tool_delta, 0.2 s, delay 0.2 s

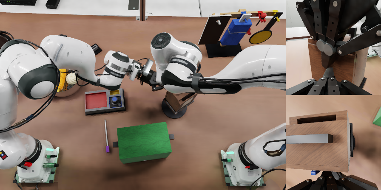R 152 870 464, 26 96 5, -80 25 -55, 0. L 150 904 464, 91 21 -36, -37 0 -93, 0. Camera 1105, 1 91 42, 100 -1 0

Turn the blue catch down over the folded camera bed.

R496489478500501500499 L495492465500500500501
